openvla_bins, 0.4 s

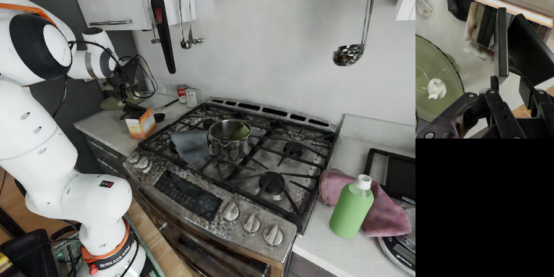R -411 -196 1005, -3 54 84, 5 84 -53, 30. Camera 583, -10 -82 -56

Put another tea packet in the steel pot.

128 134 137 128 128 128 89
